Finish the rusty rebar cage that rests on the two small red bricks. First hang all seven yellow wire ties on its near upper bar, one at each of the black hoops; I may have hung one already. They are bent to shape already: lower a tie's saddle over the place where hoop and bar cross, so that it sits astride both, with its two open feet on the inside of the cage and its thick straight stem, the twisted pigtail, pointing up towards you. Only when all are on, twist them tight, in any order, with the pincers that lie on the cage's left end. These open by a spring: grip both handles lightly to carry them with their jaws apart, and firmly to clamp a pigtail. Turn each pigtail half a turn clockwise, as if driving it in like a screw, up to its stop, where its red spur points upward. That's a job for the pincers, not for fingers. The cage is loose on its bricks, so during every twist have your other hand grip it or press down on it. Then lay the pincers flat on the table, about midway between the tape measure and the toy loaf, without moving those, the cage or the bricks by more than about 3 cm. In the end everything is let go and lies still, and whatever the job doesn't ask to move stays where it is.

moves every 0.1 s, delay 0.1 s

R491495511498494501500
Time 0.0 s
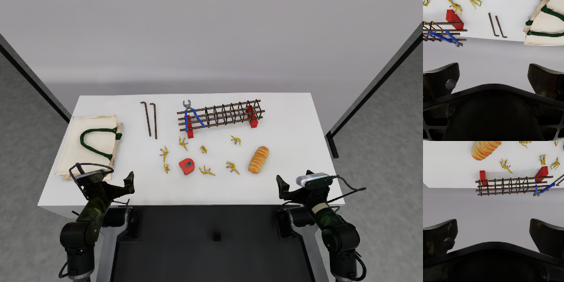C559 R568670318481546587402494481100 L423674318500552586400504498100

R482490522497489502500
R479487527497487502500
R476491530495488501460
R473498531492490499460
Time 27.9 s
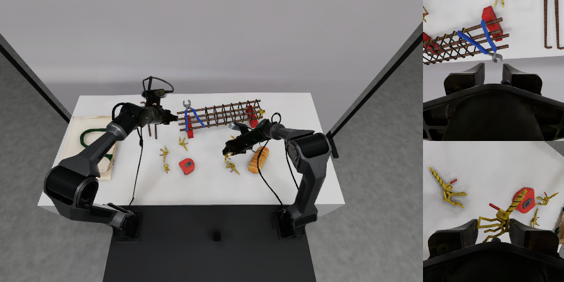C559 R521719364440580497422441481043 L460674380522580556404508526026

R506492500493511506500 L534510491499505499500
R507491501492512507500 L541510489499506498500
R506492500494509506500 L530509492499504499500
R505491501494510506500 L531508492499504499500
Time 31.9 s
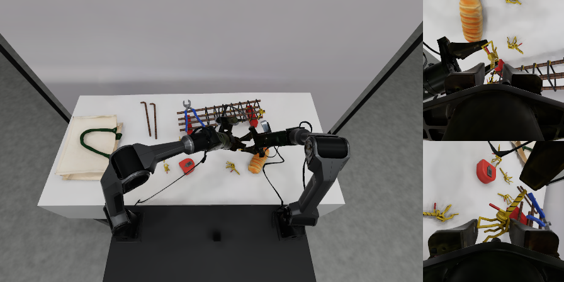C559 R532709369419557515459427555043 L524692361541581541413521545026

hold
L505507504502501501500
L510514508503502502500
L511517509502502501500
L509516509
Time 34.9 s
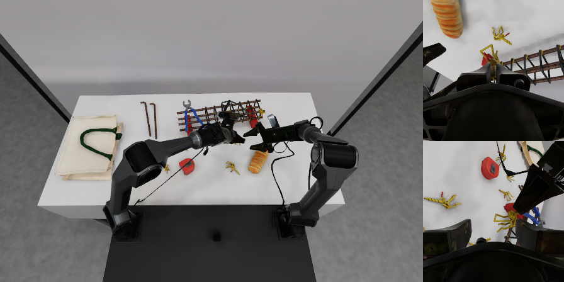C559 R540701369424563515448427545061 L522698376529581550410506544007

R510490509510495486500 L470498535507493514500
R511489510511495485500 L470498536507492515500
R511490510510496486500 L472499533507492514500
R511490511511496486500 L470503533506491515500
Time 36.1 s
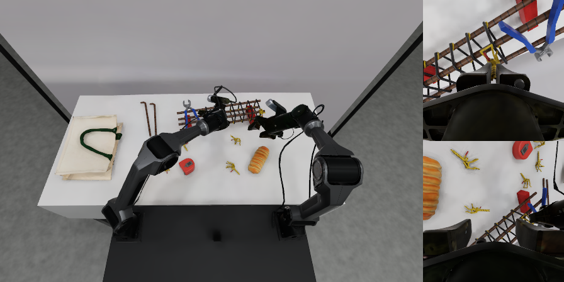C559 R547691375450582526417446512061 L502704404488576564409466523007

R517477518517497480500 L495497502501498503500
R518477519517497480500 L495498501501499503500
R518475520517497480500 L494499500501499503500
R518474520518497480500 L495499499
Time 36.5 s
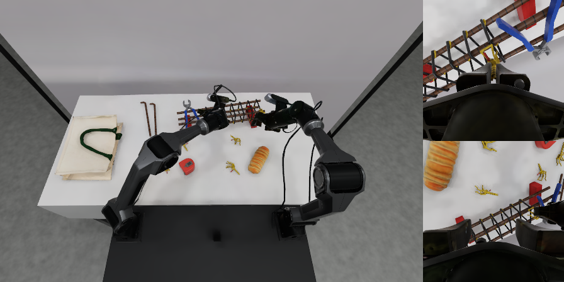C559 R551685379465586537407463500061 L502704404487575565409465523007

R518473521518497480500 L497500499
R517473520518498481500 L498501498
R515474519516498484500 L499501498
R513476517514499487500 L500501498
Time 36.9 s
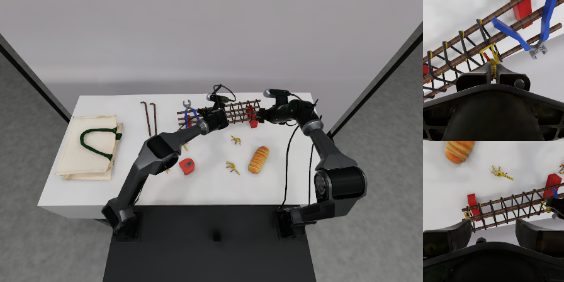C559 R556680384480585548402482491061 L501704404486575565409464522007

R509482514511500492500
R507484512510500493500
R507484511509500494500
R507484511509499493500
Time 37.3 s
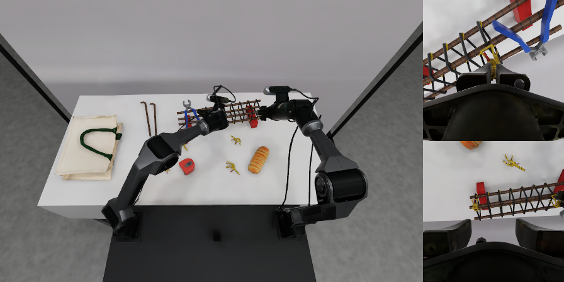C559 R558677386486583554401491489061 L501704404486575565410464522007

R506483512509499493500
R506483512510499494500
R506482512510499494500
R505484511509500495500
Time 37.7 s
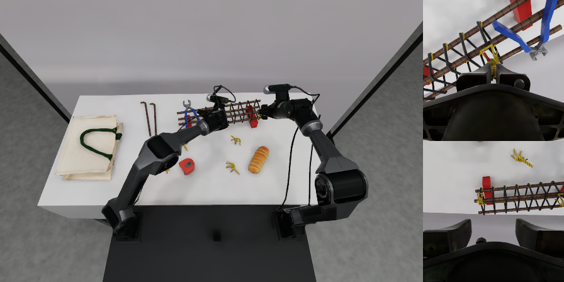C559 R560675388491581558401498487061 L501704404485575565410464522007

R503487509507500497500
R502489507506500498500
R501489507506500499500
R500489507506500499500
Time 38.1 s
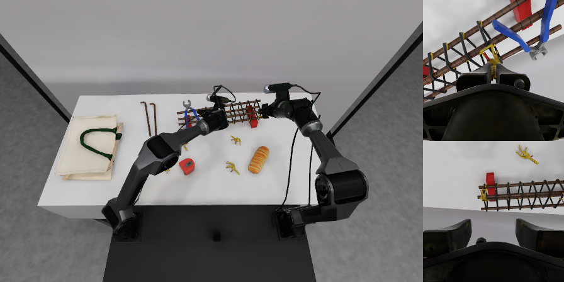C559 R561674388493580559401500487061 L501704404486575565409464522007

R501490507505500500500
R501492505504500500500
R500494503
R500497502
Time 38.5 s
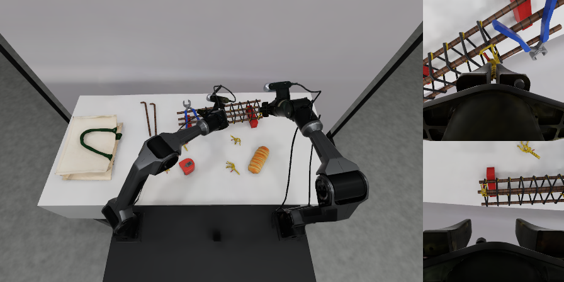C559 R561672390493578562401501487061 L501704404486575565409464522007

hold
hold
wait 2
L499505500
L498510500500501501500
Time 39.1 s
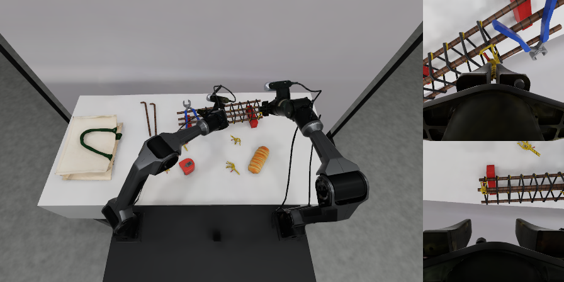C559 R561672390493578563401501487061 L501704404485575565409464522007

L498512500
L500513501
L502512503
L502512503
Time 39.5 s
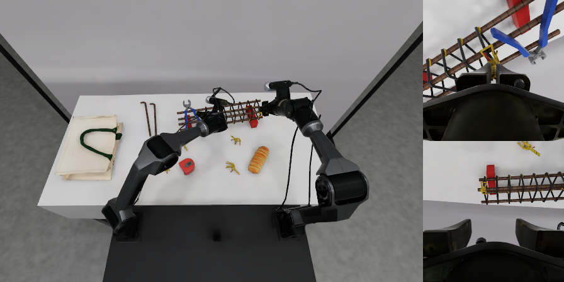C559 R561672390493578563401501487061 L500707403484575565410462522007

L502514503
L501516503
L500516503
L500515503
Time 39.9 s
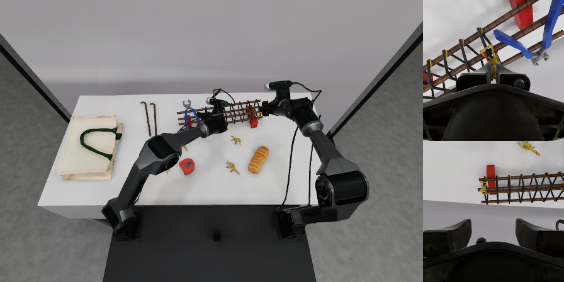C559 R561672390493578563401501487061 L500709404485574565410463522007

L500514503
L500515502
L499513502
L499512501
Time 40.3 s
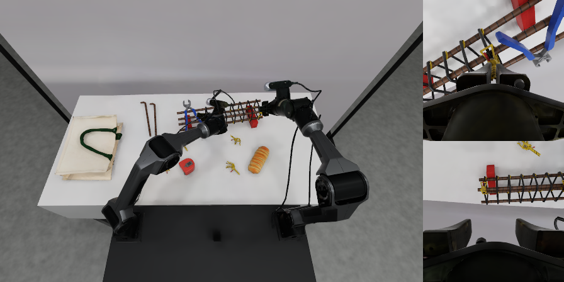C559 R561672390493578563401501487061 L501710404485574566410463522007

L499510501498501500519
L499509501498501500519
L500509501499501500512
L500508500
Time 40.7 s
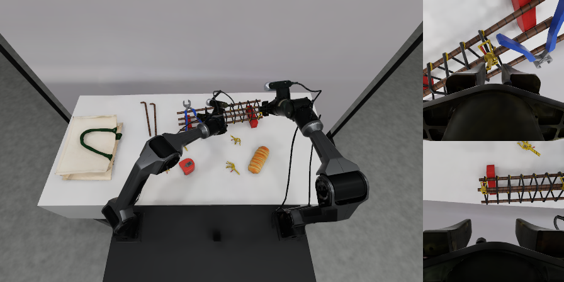C559 R561672390493578563401501487061 L501711404486574566410463522024

L500507500
L499505501
L499503501
hold
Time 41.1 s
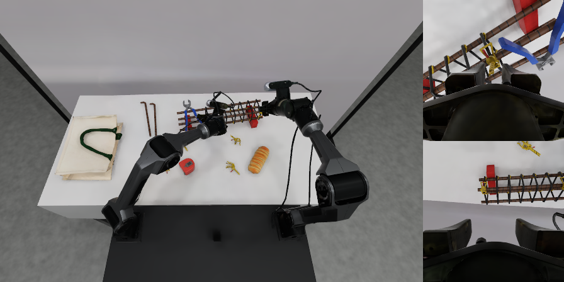C559 R561672390493578563401501487061 L501713404486575565410463523024

hold
R487507495498495496500 L501493493
R475513490497489492500 L502486487
R474515488496489492500 L502483486
